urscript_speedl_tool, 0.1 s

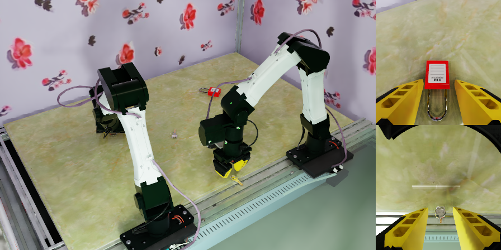R 136 877 957, 2 100 1, 80 -2 60, 45. L -263 887 1198, -1 74 68, 100 -1 3, 57. Camera 900, 0 59 81, 100 0 0

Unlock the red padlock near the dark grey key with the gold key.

speedl(in_tool([0.000, 0.000, 0.000, 0.00, 0.00, 0.00]), a=5) # right
rq_move(136) # right
speedl(in_tool([-0.002, -0.003, 0.000, 0.00, 0.00, 0.00]), a=5) # left
rq_move(103) # left
